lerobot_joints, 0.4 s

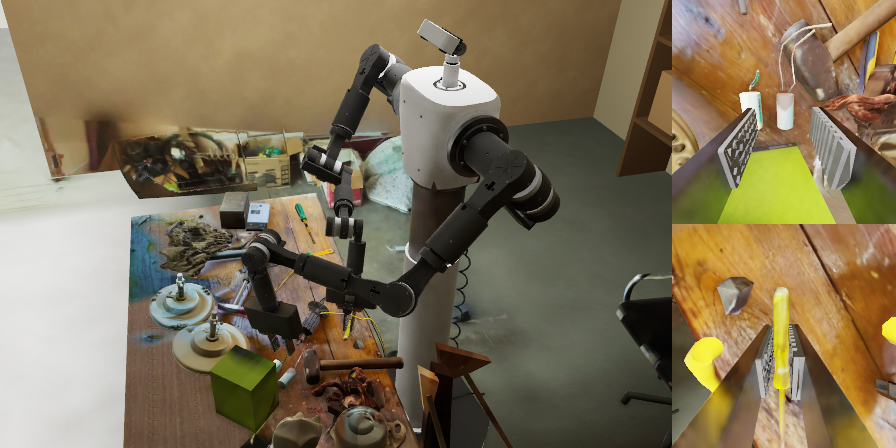R joints -50 115 23 -58 22 72 15, 376 219 23, 23 35 -91, 82 -57 -1, 11. L joints -138 -84 142 -68 -42 109 96, 592 312 101, -18 10 -98, -62 76 20, 40. Camera 871 1473 1297, -28 -78 -56, -94 34 0
{"right_j1.pos": -49.7, "right_j2.pos": 115.1, "right_j3.pos": 22.5, "right_j4.pos": -58.2, "right_j5.pos": 22.5, "right_j6.pos": 71.7, "right_j7.pos": 15.3, "right_grip.pos": 14, "left_j1.pos": -138.2, "left_j2.pos": -83.5, "left_j3.pos": 141.7, "left_j4.pos": -67.8, "left_j5.pos": -42.4, "left_j6.pos": 108.6, "left_j7.pos": 96.2, "left_grip.pos": 50}

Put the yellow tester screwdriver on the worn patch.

{"right_j1.pos": -49.7, "right_j2.pos": 115.1, "right_j3.pos": 22.5, "right_j4.pos": -58.2, "right_j5.pos": 22.5, "right_j6.pos": 71.7, "right_j7.pos": 15.2, "right_grip.pos": 38, "left_j1.pos": -138.2, "left_j2.pos": -83.5, "left_j3.pos": 141.7, "left_j4.pos": -67.8, "left_j5.pos": -42.4, "left_j6.pos": 108.6, "left_j7.pos": 96.2, "left_grip.pos": 50}
